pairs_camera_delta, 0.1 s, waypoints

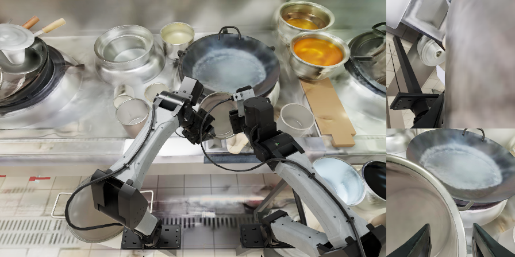R 155 -66 719, -10 -50 86, 95 -30 -7, 43. L 61 22 726, 57 36 74, 62 -78 -10, 9. Camera 859, -3 -56 -83

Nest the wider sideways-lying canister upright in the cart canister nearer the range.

R: position x=+2 y=-4 z=+0 rotation rx=+0.9 ry=-0.3 rz=-0.6 grip=+1 | L: position x=+0 y=+0 z=+1 rotation rx=+0.1 ry=+0.0 rz=+0.4 grip=-9
